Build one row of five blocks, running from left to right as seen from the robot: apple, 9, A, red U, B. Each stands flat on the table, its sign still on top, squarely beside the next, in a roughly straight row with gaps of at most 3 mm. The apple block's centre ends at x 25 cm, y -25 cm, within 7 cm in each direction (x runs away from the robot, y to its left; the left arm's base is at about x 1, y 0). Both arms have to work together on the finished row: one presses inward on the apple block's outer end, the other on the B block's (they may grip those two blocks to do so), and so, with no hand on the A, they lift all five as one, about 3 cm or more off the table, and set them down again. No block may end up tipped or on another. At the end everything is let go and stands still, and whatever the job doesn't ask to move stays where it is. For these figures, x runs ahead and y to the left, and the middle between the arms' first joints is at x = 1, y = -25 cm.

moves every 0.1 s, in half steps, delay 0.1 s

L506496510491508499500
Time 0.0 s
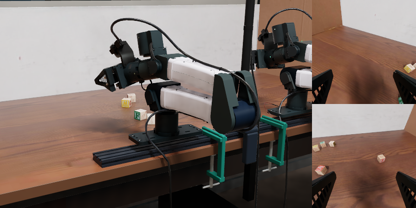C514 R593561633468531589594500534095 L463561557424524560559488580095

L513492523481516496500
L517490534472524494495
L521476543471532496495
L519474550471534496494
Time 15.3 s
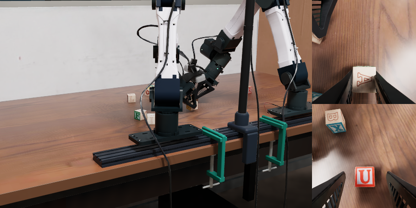C514 R537597643441580489483501599065 L533597611554578531548501413029

R502526499499498498500 L498510494
R500516500500498500495 L496510495497498503533
R500510500500498500495 L496510495497498503533
R498508501503498501490 L497506497497498503518
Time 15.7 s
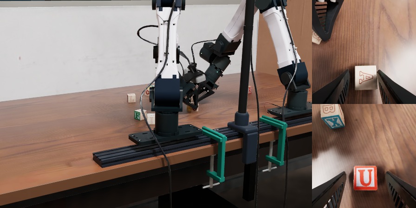C514 R537600642442581488483502598058 L533598611554578530549500413061

R496506501503498501490 L497500497
R497506499503496501490 L495484498501500502500
R499506496501496502490 L495470498503500503500
R497504499501498502490 L489454498510500503500
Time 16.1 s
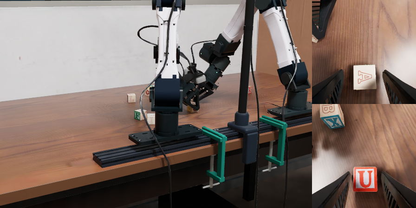C514 R537600642442581488482502598042 L533598610554579528549498413061

R499506498501498502490 L481436501514498503500
R497502499501498502490 L466434483516498502500
R499498498501498502490 L449444462513496501500
R499484498503498503490 L434460451509492501500
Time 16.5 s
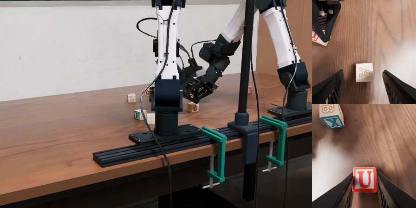C514 R537600643442580489482501598030 L530590609553578534550503414061

R499470498504498505490 L434466451508492499500
R505456492506498504495 L436472452510492498495
R508444486507498506495 L438478451510492498495
R522438472509494507495 L437484449508492499492
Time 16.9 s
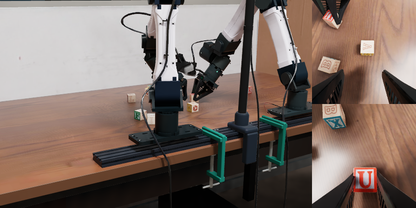C514 R537596642441580489482500598029 L519586602550577540557506418057

R538446453506490504505 L438486451508490499494
R553464437506482504500 L436486452508490499493
R555470438507476506500 L438488451506490500500
R552482435510472509500 L442488454507492502500
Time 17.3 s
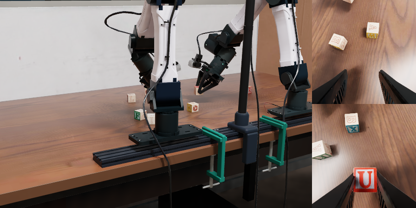C514 R542589634442580487475497597029 L507585596546576546565507424048

R550488440513472510500 L446488454507492502500
R538498436507470508500 L452488459509494501500
R526504434501470504500 L455488462507496502500
R504512449498474501500 L458482475510498505500
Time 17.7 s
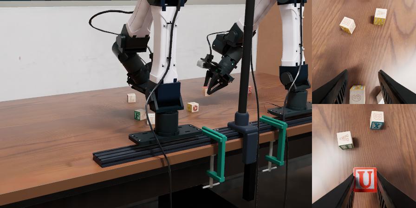C514 R548589626443580482462494592029 L497584590541576550570508429048

R488516464496478500500 L457474489513498506500
R489512476496484501500 L471472496513500506500
R487514484496488501500 L478486493507500502500
R484510487499488503500 L481496490501500497500
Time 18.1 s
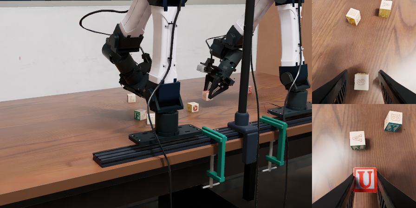C514 R547592622446581476454495589029 L492584588539576551571510431048

R483508489500490504500 L482498492
R486510491497494503500 L488504496500500496500
R487510490496498500500 L492506497499502496500
R489508489 L495502498
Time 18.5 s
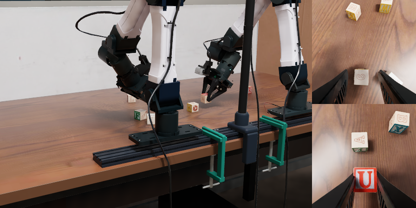C514 R545594620448581473450497587029 L491586586540577549572507431048

R491504493 L491500499
R492504497498502501500 L487502501501500502500
R494506496497500499500 L485504501
R496508495 L486504503501498504500
